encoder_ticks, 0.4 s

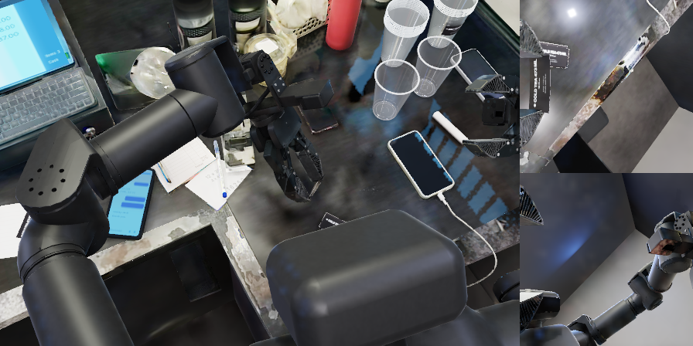R joints 4 -82 23 -101 82 73 -87, 305 -273 373, -5 93 37, -78 20 -60, 68. L joints -84 18 -88 -82 33 25 -85, 363 -75 146, -57 -35 -74, -73 63 26, 54. Camera -27 110 981, 46 -11 -88, -23 -97 0
2095,1118,2312,896,2982,2873,1063,68,1088,2249,1049,1117,2426,2337,1083,54

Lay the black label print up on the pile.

2145,1139,2245,896,3004,2850,1066,68,1076,2220,1013,1091,2321,2214,1105,47
